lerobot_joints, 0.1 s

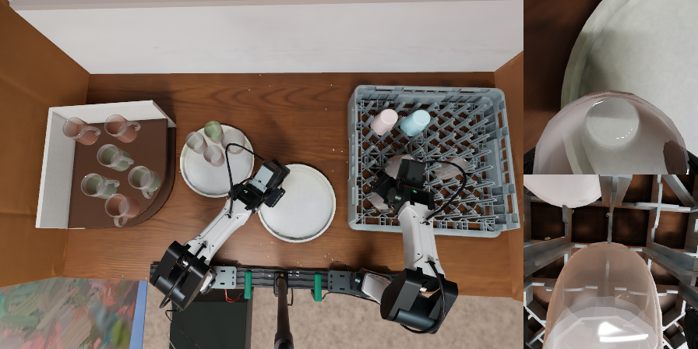R joints -12 88 54 -44 8 29, 284 -345 90, 18 -18 -97, -70 -72 1, 87. L joints -34 95 57 -30 3 4, 303 39 82, 30 -24 -92, -62 -78 0, 63. Camera 146 7 1042, 20 7 -98, 3 -100 -6
{"right_j1.pos": -12.5, "right_j2.pos": 87.9, "right_j3.pos": 54.0, "right_j4.pos": -43.7, "right_j5.pos": 7.7, "right_j6.pos": 29.1, "right_grip.pos": 89, "left_j1.pos": -34.5, "left_j2.pos": 95.4, "left_j3.pos": 57.4, "left_j4.pos": -29.7, "left_j5.pos": 3.0, "left_j6.pos": 3.6, "left_grip.pos": 64}

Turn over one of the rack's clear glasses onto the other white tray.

{"right_j1.pos": -12.5, "right_j2.pos": 87.3, "right_j3.pos": 54.7, "right_j4.pos": -43.6, "right_j5.pos": 7.9, "right_j6.pos": 29.0, "right_grip.pos": 81, "left_j1.pos": -34.6, "left_j2.pos": 94.8, "left_j3.pos": 58.0, "left_j4.pos": -30.3, "left_j5.pos": 2.8, "left_j6.pos": 3.1, "left_grip.pos": 78}
